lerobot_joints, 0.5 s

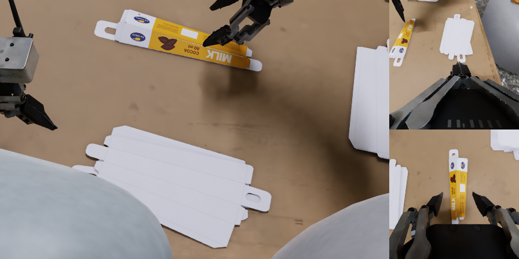R joints 16 82 -85 41 57 -13 -43, 604 64 60, 5 50 -86, 99 -11 -1, 68. L joints 17 -23 42 -81 -28 -13 60, 377 260 88, -3 -67 -74, -100 6 -1, 0. Camera -50 191 844, 51 -12 -85, 7 -98 18
{"right_j1.pos": 15.9, "right_j2.pos": 82.2, "right_j3.pos": -85.1, "right_j4.pos": 40.5, "right_j5.pos": 57.2, "right_j6.pos": -13.2, "right_j7.pos": -43.4, "right_grip.pos": 74, "left_j1.pos": 17.2, "left_j2.pos": -22.6, "left_j3.pos": 42.1, "left_j4.pos": -80.5, "left_j5.pos": -28.1, "left_j6.pos": -12.6, "left_j7.pos": 59.8, "left_grip.pos": 0}

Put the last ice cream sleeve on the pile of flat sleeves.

{"right_j1.pos": 15.1, "right_j2.pos": 82.6, "right_j3.pos": -84.1, "right_j4.pos": 39.1, "right_j5.pos": 55.5, "right_j6.pos": -12.8, "right_j7.pos": -43.7, "right_grip.pos": 74, "left_j1.pos": 17.2, "left_j2.pos": -22.6, "left_j3.pos": 42.1, "left_j4.pos": -80.5, "left_j5.pos": -28.1, "left_j6.pos": -12.6, "left_j7.pos": 59.8, "left_grip.pos": 0}
